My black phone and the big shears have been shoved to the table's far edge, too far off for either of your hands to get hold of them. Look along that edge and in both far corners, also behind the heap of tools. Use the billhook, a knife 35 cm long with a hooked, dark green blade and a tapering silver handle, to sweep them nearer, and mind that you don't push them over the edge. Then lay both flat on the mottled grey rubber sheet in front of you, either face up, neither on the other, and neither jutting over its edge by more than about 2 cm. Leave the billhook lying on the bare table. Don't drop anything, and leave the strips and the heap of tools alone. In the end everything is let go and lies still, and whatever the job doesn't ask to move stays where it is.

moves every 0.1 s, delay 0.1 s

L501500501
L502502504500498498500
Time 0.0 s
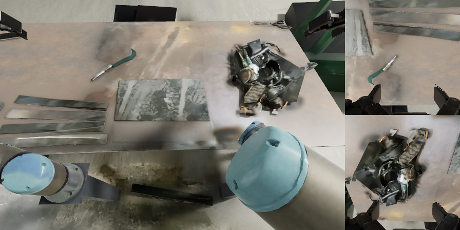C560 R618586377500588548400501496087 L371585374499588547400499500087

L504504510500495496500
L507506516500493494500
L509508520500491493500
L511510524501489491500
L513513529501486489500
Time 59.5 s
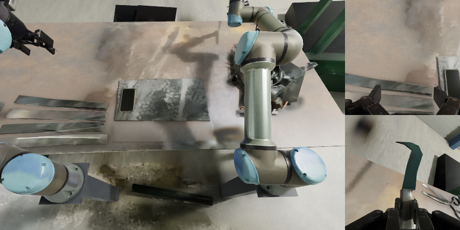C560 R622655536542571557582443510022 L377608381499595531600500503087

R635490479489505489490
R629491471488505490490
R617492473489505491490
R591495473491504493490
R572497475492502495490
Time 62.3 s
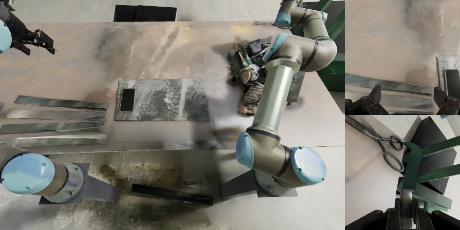C560 R702656519563570534569430518022 L377608381499595531600500503087

R488506496500503501490
R483502494500504501490
R483500495500505500490
R484500494500504500490
R484500495500504500490
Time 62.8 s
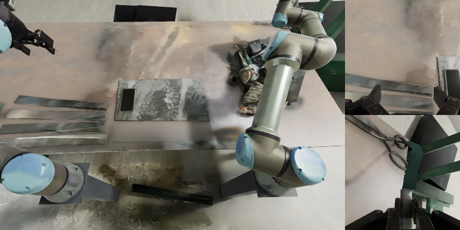C560 R696658517564571531571431514022 L377608381499595531600500503087

R484500494499504501490
R487500496499504501490
R487500496500504500490
R485500496500503500490
R483499495500503500490
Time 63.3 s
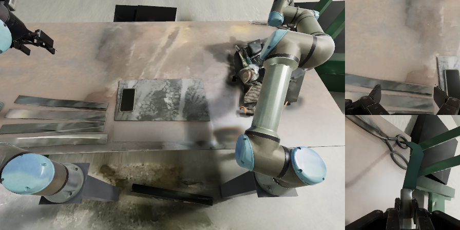C560 R690658515565571526572431510022 L377608381499595531600500503087

R483499495500503501490
R484500495500504501490
R483500495500504501490
R483500495499504500490
R486500496
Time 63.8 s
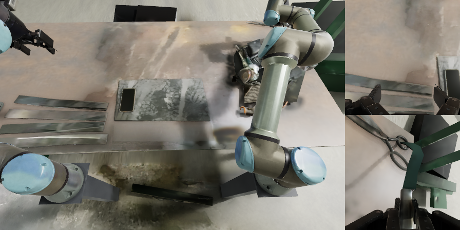C560 R683657513566572523573432506022 L377608381499595531600500503087

R487500497500503500490
R486500497500503501490
R483500496500504501490
R482499496500504501490
R482499497500504501490
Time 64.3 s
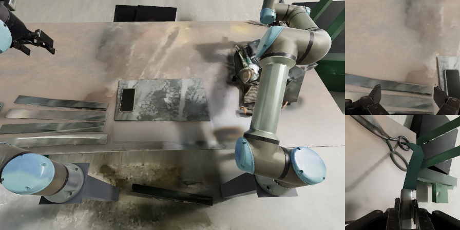C560 R676657511566573519574432502022 L377608381499595531600500503087

R483500497500504501490
R483500497500503501490
R487500497500503500490
R486500498
R485500498499503500490
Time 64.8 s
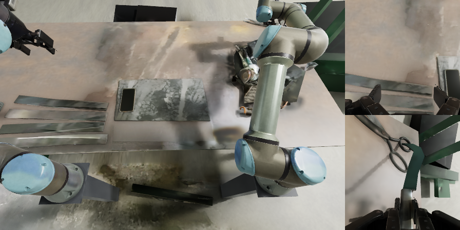C560 R670657510566573516574433498022 L377608381499595531600500503087

R482501498499503501490
R483500497500503501490
R483503497500503501490
R483502497
R482500498500503501490
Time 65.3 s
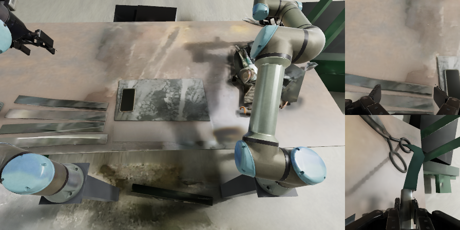C560 R663656509566574512575434494022 L377608381499595531600500503087

R487502498
R486501499
R485501499499501500490
R482501498499502501490
R482500499
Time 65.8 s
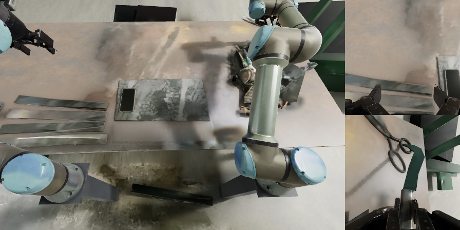C560 R656656508566574510575435492022 L377608381499595531600500503087

R483503499500502501490
R482502499
R482503498500502501490
R486503498
R485502499
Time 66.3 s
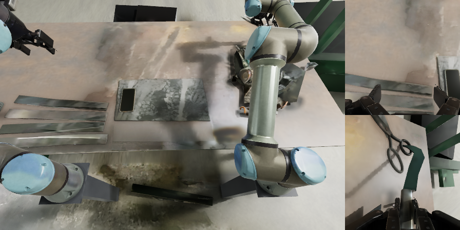C560 R649656507565575509576435490022 L377608381499595531600500503087

R485502499
R482501498
R482501497499501500490
R482500497
R482500498
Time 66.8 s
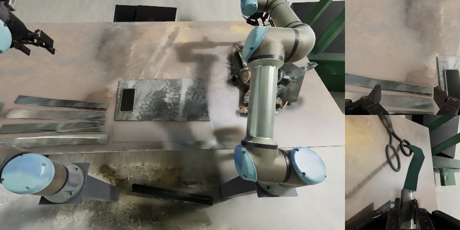C560 R642656507565575508576436489022 L377608381499595531600500503087

R483503498
R486503498
R486502497499500501490
R485501497
R483501497
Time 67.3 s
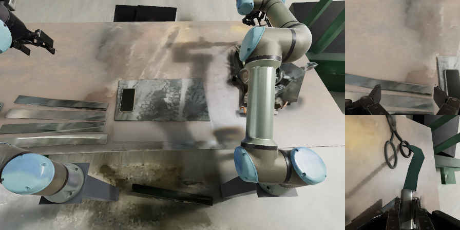C560 R636656506565576507576436489022 L377608381499595531600500503087

R482500497
R483500497
R482500496499501500490
R483500497
R486500498
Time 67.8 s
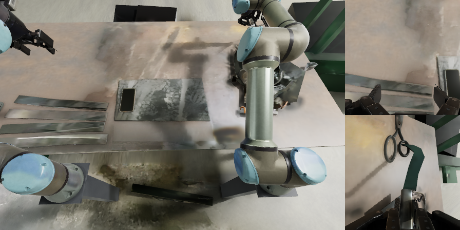C560 R628655504565576507576436489022 L377608381499595531600500503087

R487504498
R486503497
R483502496
R482502496
R482500497
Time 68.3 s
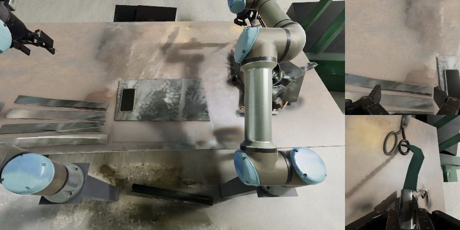C560 R622655503565576506576436489022 L377608381499595531600500503087

R483500497499500501490
R484500497
R487500497
R488501497
R489501497499500499490
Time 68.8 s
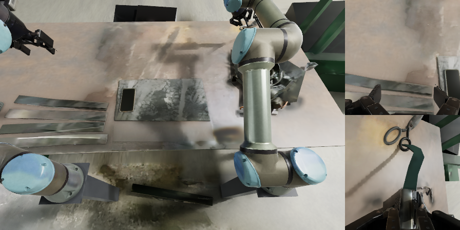C560 R615655502564577506577437489022 L377608381499595531600500503087

R488500498
R489500498
R491503498498500500490
R492503498
R492502499
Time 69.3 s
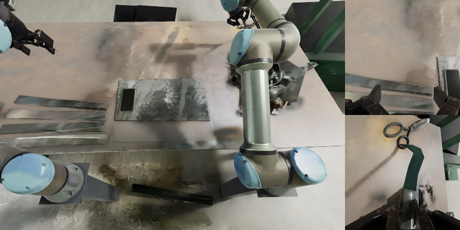C560 R611654501564576505576436490022 L377608381499595531600500503087

R492504498
R493504499
R494503498
R494502499499501499490
R495503498
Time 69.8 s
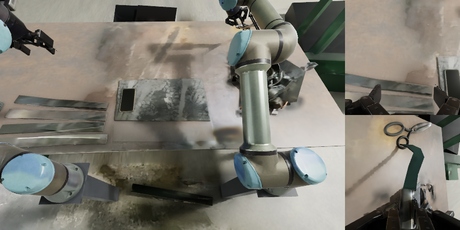C560 R608654501564576504576436490022 L377608381499595531600500503087

R495502500
R496504499
R496501499
R496503499
R496503499
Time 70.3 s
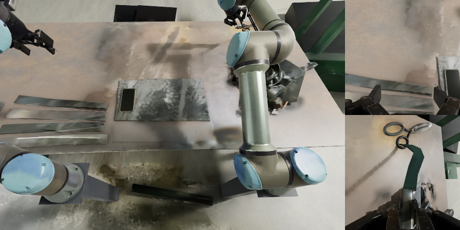C560 R606654500565576503576436490022 L377608381499595531600500503087

R496501499
R497503499
R497503499
R496501499
R496503499
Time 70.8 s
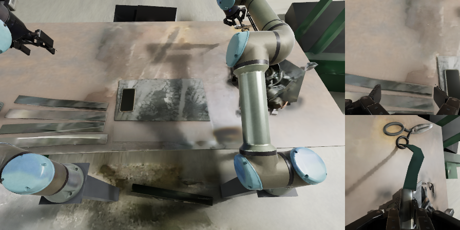C560 R605654500565576503576436490022 L377608381499595531600500503087

R496503499499500500490
R496502499
R497503499
R498504499
R499504500
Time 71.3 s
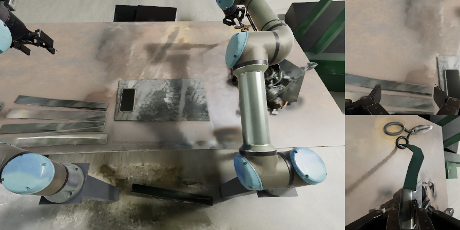C560 R604653500565576503576436490022 L377608381499595531600500503087

R499503500
R499503500
R499503499
R499502500
hold
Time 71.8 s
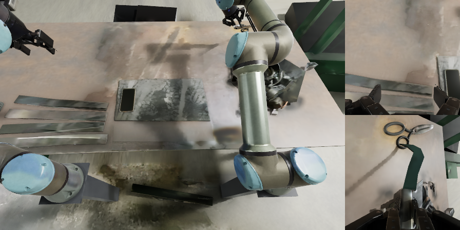C560 R604654500565576503576435490022 L377608381499595531600500503087

hold
hold
hold
R495500498500498500490
R489500495
R484499493500497500490
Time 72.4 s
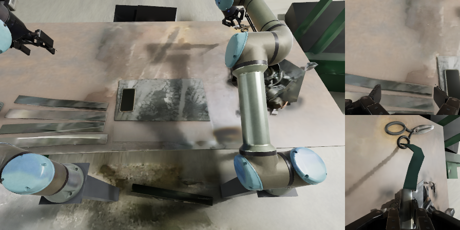C560 R602655499565576504576435492022 L377608381499595531600500503087

R483497494500497500490
R485497495500496501490
R485497495500496501490
R489497496
R488497497
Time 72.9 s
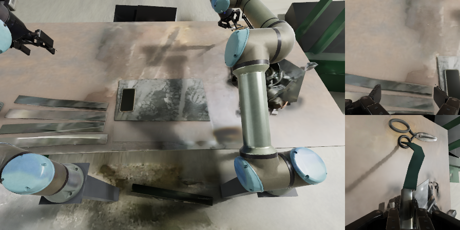C560 R596655497564576506577436495022 L377608381499595531600500503087

R487497497501500500490
R484497497
R484498496502499501490
R484498497
R483499496
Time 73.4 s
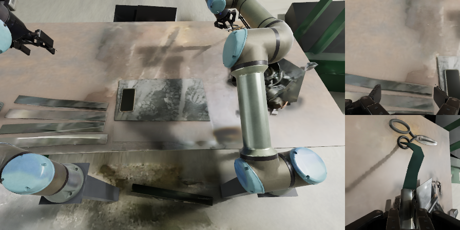C560 R590655495564577508577436495022 L377608381499595531600500503087

R483497497
R487499497
R487499497501499501490
R486499497
R484498496
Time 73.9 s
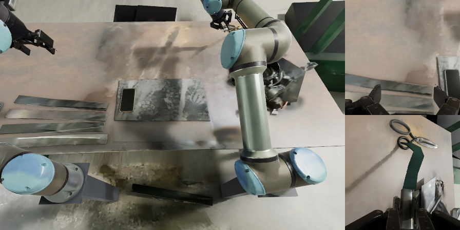C560 R583655494563577509577437495022 L377608381499595531600500503087

R483496496500499501490
R484498496
R484498496500498501490
R484496496
R487497497
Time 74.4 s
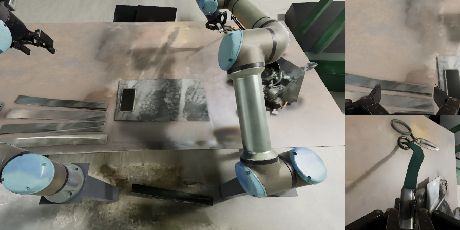C560 R576655492562578510578438497022 L377608381499595531600500503087

R487496497500499500490
R486497497
R484498495499498500490
R484497495
R484498495499498501490
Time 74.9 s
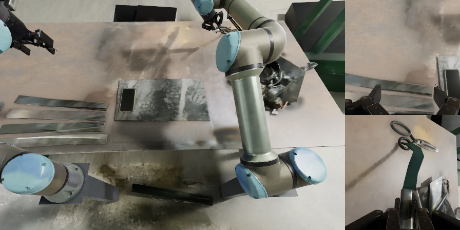C560 R570654490562578511578438499022 L377608381499595531600500503087

R484497495
R483497496500498500490
R487496497
R487495497499499500490
R488496495
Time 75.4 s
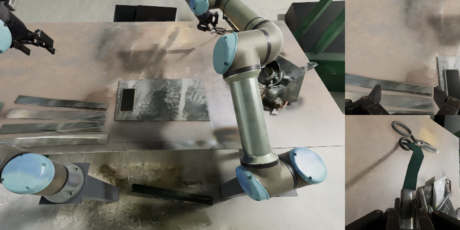C560 R563654488562578512578438501022 L377608381499595531600500503087

R484497494499499500490
R484499494499498499490
R484497494
R485497495499499500490
R485497494499499500490
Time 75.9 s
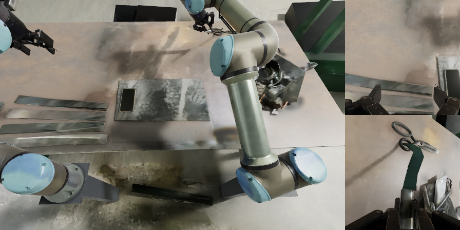C560 R557653485562578511578438504022 L377608381499595531600500503087

R488498496
R488498494499499499490
R488498494499499499490
R486498492498498499490
R486498492
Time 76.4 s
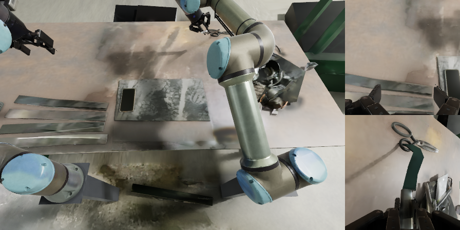C560 R551652483562578511577437506022 L377608381499595531600500503087

R486498491498498500490
R485498491498498500490
R485496491498498499490
R488495494
R491498493500498499490
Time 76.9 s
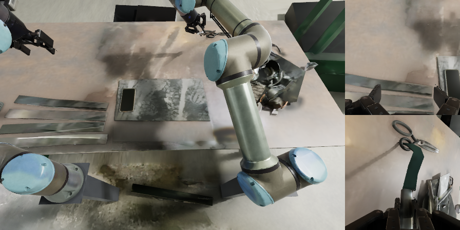C560 R544651478563577510576436511022 L377608381499595531600500503087

R492499491499497499490
R490498487499496499490
R489495487499496499490
R489496487500496500490
R489496488499496499490
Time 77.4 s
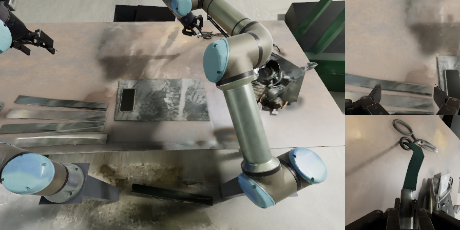C560 R540652474563577512575436515022 L377608381499595531600500503087

R489496488499496499490
R492496490499497499490
R494497489500497500490
R495497488500496500490
R494497485500495499490
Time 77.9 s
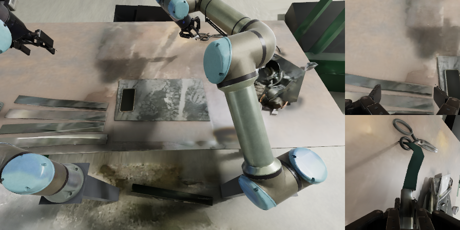C560 R536651469563576514573435520022 L377608381499595531600500503087

R494497485500494499490
R494497485500495499490
R494497485500495499490
R494497485500495499490
R496497489500496499490
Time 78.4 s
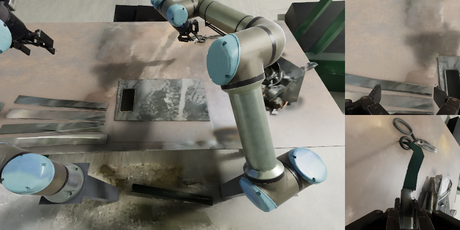C560 R534651462563575519570434526022 L377608381499595531600500503087

R497496489500495499490
R499496488501495499490
R499497484500493499490
R499497484500494499490
R499496484500493499490
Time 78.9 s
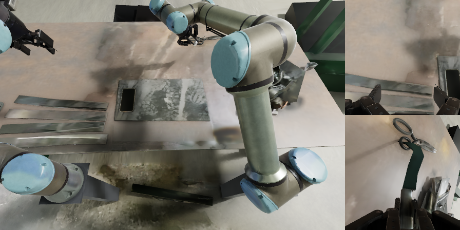C560 R533651456563574524567433532022 L377608381499595531600500503087

R499497484500493499490
R500497489500495500490
R500497490500496500490
R500497488500496500490
R499497484500495499490
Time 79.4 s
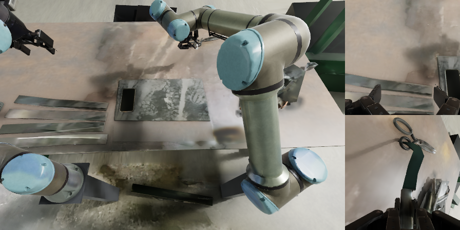C560 R533651450561574529563433538022 L377608381499595531600500503087

R499497484500494499490
R499497484500494499490
R500496484500494499490
R500496487500496499490
R499496487
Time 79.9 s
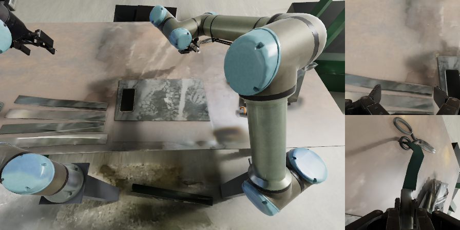C560 R532651443560573534558432544022 L377608381499595531600500503087

R497497487
R495497485501499500490
R496497485500498499490
R496496484
R496497484
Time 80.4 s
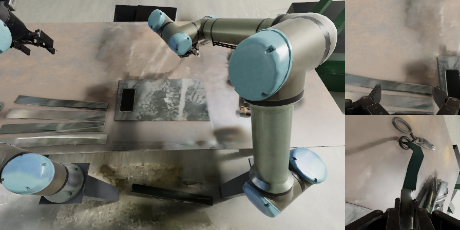C560 R531651436560572535556431546022 L377608381499595531600500503087

R495497484
R497497488500499499490
R500491497
R503485506
R502465507
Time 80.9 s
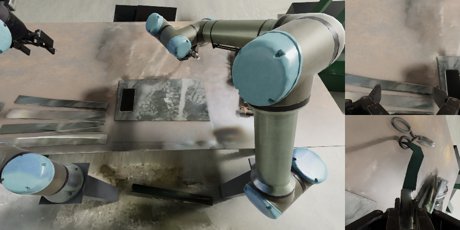C560 R530649431560572535555431547022 L377608381499595531600500503087

R502448504
R501440501
R500443501
R500464501
R500483501
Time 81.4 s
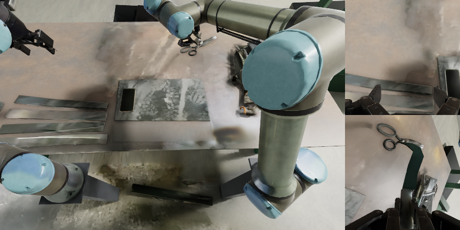C560 R530629433560572535555431547022 L377608381499595531600500503087

R501498500
R501498500
R501498500
R500497501
R500498501
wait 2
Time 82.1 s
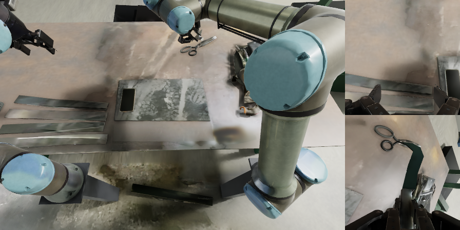C560 R530627433560572536555431547022 L377608381499595531600500503087

hold
R496503506502501502490
R484512523507505507490
R467527547514509514490
R452544569520514520490
R443556583524517525490
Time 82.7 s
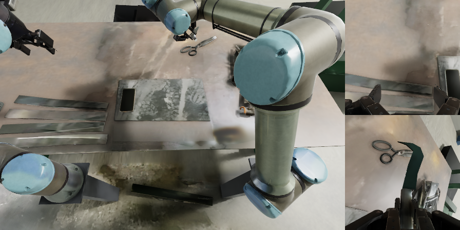C560 R523632444555574540566433534022 L377608381499595531600500503087

R439566589526519529490
R440572588526519531490
R445574581525518531490
R453571570523516530490
R462563555520514527490
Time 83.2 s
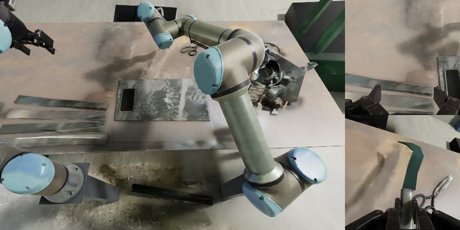C560 R497661482534574558593466488022 L377608381499595531600500503087

R473551539515510522490
R484533523509506514490
R493517510503502506490
R498506502
R499503500
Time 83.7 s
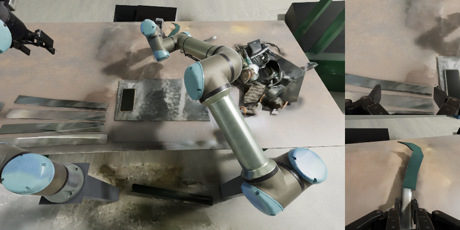C560 R488677496524570567596494473022 L377608381499595531600500503087

R500504499
R500502500
R500503500
hold
hold
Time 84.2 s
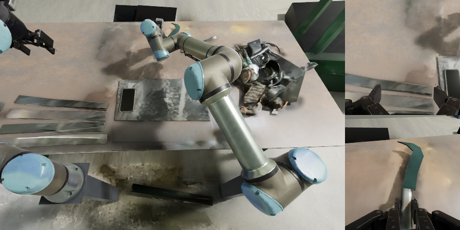C560 R488678496524570567596494473022 L377608381499595531600500503087

hold
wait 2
R500506500
R500512499
R500516499501500500490
R500516499
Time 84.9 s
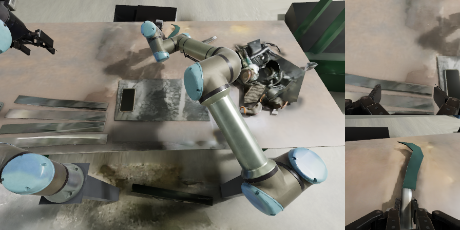C560 R488680496523570567596494473022 L377608381499595531600500503087

R500513499
R500509499
R500503499500500499520
R500502499500500499520
R500500500500501499520
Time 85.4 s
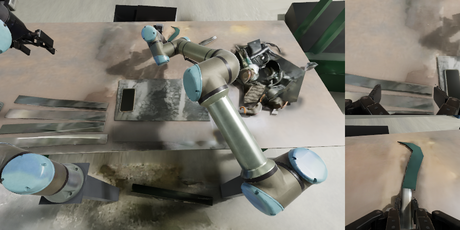C560 R488684496524570568596494473025 L377608381499595531600500503087

R499501499500500500512
hold
R500502499
R500497501
R500497501
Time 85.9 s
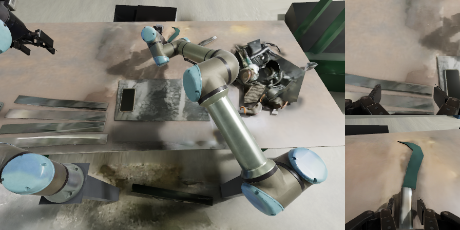C560 R488685496524570568596493473041 L377608381499595531600500503087

hold
hold
hold
R500482500500500500530
R500465500500500500530
R500452500500500500528
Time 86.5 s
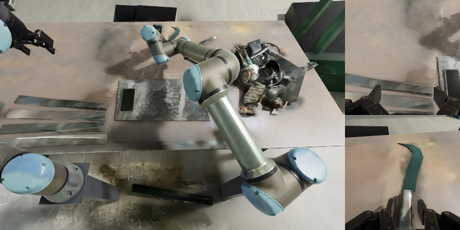C560 R488681496524570568596493473050 L377608381499595531600500503087

R500453499499500500516
R500470500
R500487500
hold
R500502500
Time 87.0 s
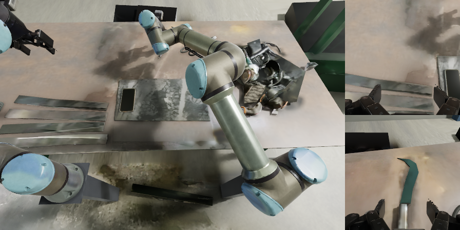C560 R488667496524570567596493473072 L377608381499595531600500503087

R500502500
R500502500
R500502500
R500502500
R500502500
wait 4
R505502502499501501500
R517507506495504504500
R534513511490509508500
R551516514485513512500
R564515512482518515500
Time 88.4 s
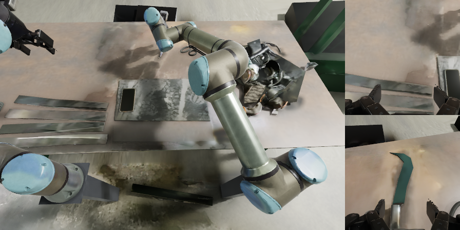C560 R496672498524577559594496467072 L377608381499595531600500503087

R573515506479521517500
R576512499478525518500
R574507492478526518500
R567501487479527517500
R557496484481524515500
